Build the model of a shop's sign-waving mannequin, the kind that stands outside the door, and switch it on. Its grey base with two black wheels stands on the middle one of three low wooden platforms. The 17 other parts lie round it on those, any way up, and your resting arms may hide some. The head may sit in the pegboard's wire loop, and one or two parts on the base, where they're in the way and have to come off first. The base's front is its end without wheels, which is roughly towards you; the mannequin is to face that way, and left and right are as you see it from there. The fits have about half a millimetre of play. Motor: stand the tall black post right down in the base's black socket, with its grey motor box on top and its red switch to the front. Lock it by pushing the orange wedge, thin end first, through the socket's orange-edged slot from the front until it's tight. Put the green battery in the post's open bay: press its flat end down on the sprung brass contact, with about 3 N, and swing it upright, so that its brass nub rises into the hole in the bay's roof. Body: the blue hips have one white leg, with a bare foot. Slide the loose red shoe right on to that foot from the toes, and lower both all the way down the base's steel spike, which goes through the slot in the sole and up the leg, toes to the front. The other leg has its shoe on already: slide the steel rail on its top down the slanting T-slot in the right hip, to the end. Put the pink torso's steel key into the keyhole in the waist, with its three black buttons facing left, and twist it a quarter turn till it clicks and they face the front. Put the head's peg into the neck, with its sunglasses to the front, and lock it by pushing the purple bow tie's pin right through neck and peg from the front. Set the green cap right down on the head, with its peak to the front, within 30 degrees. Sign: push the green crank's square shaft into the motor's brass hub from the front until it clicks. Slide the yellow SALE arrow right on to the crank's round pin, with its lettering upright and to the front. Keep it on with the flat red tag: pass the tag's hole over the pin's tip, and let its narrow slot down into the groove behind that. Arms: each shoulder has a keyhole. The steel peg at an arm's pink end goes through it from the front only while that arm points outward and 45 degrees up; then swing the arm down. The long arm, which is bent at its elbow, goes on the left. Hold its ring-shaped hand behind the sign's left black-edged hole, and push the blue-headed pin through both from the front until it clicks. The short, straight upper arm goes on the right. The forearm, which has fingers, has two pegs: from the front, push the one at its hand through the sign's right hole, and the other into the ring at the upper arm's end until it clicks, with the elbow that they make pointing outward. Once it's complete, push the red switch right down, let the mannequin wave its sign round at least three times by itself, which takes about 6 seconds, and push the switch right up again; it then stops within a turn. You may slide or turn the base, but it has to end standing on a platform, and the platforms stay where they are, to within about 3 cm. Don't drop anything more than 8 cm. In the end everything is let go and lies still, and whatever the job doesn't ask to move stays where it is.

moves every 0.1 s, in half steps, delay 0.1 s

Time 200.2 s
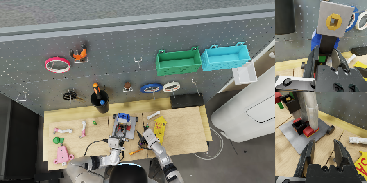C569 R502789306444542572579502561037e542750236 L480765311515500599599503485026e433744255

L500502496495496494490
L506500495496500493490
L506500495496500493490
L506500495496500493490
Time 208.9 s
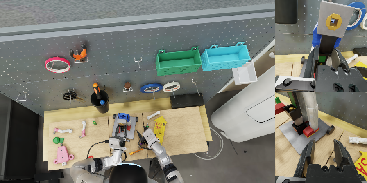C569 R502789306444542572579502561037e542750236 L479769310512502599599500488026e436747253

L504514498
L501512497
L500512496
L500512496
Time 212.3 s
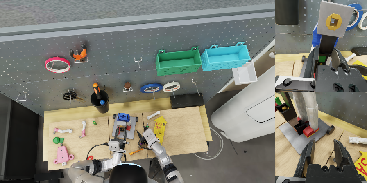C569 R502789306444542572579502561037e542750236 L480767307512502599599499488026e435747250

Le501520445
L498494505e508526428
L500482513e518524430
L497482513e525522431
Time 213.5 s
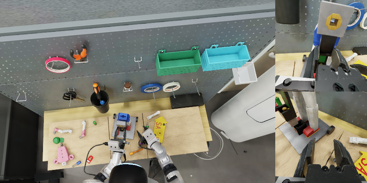C569 R502789306444542572579502561037e542750236 L479768307511503599599499489026e445754227

L505494497
L505496497
L505496497
L505498497
L505498497
L505498497
L505498497
L505498497
L506498503
L505500509
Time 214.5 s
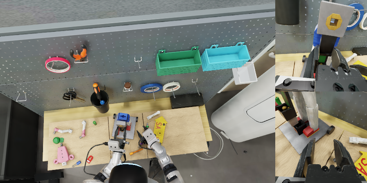C569 R502789306444542572579502561037e542750236 L479767307512502599599499488026e445754227

L504504512
L502508512
L502512512
L500508509
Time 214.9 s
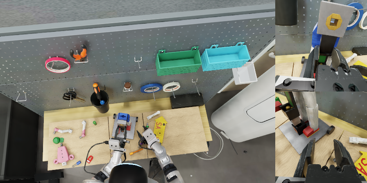C569 R502789306444542572579502561037e542750236 L480768309513502599599500487026e445755229

L498506505
hold
hold
hold
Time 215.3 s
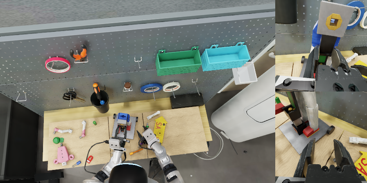C569 R502789306444542572579502561037e542750236 L480769309513502599599500487026e446755229

hold
hold
hold
hold
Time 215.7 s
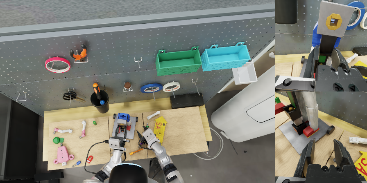C569 R502789306444542572579502561037e542750236 L480769310513502599599499487026e446755229

hold
hold
L501500502499500498490
hold
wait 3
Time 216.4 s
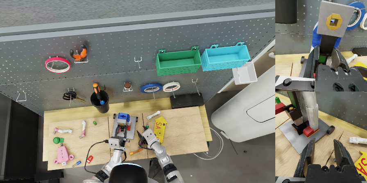C569 R502789306444542572579502561037e542750236 L480769310513502599599498487026e446755230

L500506500
L500510500
L500512500
L500512500
L500508500
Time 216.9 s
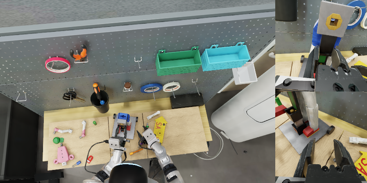C569 R502789306444542572579502561037e542750236 L480770310512502599599498488026e447755230

L500506500
hold
hold
L501510497
L501518497
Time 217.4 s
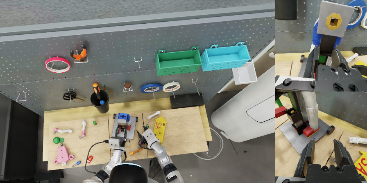C569 R502789306444542572579502561037e542750236 L480771310512502599599498488026e447755230

L500522500502500499490
L502522499
L502520499
L502524499
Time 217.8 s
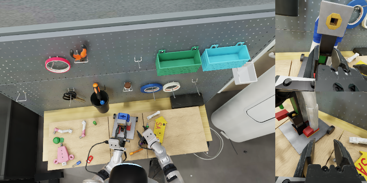C569 R502789306444542572579502561037e542750236 L479773310512499599599496488026e448755231

L503528496
L503526496496500505490
L503524496494500505490
L503524496492502506490
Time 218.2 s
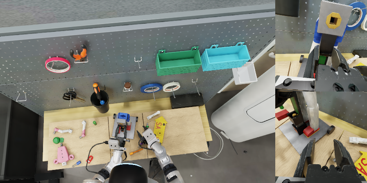C569 R502789306444542572579502561037e542750236 L479773311511496599599495488026e449756232

L502522495492502506490
L502522495492502506490
L502522495492502506490
L503524496492502506490
L502524495490502507490
L502522495491500505490
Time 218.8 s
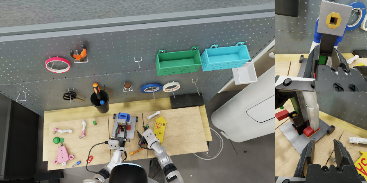C569 R502789306444542572579502561037e542750236 L480773311512496599599496488026e449756233

L502518495493500504490
L500518496493500504490
L500518496493500504490
L500518496493500504490
L500518496493500504490
L502518495493500504490
L500516496493500504490
L500516496493500504490
L500516496495500503490
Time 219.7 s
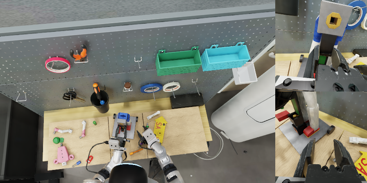C569 R502789306444542572579502561037e542750236 L480773311512497599599496488026e450756233

L498514496496500505490
L498514496496500505490
L501514497495500503490
L498514496495500503490
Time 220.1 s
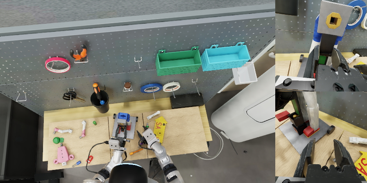C569 R502789306444542572579502561037e542750236 L480774311512497599599496488026e450756233

L498514496495500503490
L498512496495500503490
L498512496495500503490
L500512496495500503490
L500512496
L498512496
L498512496
L498512496
L500504496502500504490
L502496495508498503490
L502496495507498501490
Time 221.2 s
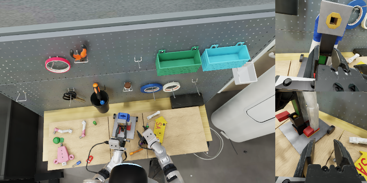C569 R502789306444542572579502561037e542750236 L480774310512496599599497488026e450756233

hold
hold
hold
hold
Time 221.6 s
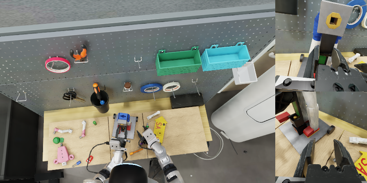C569 R502789306444542572579502561037e542750236 L480774310511496599599498488026e450756233

L499496498
L499496498
hold
hold
hold
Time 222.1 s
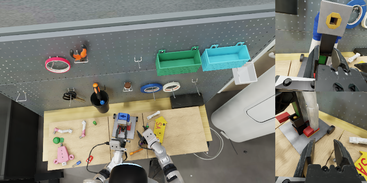C569 R502789306444542572579502561037e542750236 L480774310511496599599498489026e451756233

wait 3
L500502500
L501508502
L501514502
L502518504
L504518503
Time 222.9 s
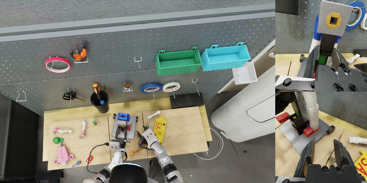C569 R502789306444542572579502561037e542750236 L480774310511492599599497489026e451756234

L504516503495500503490
L504516503493500504490
L504516503493500504490
L504514503493500504490
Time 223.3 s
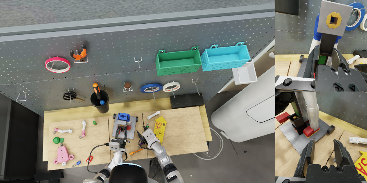C569 R502789306444542572579502561037e542750236 L480774310511491599599496489026e452756234

L503514501493500504490
L503514501493502504490
L503514501493502504490
L503514501493502504490
L501510502
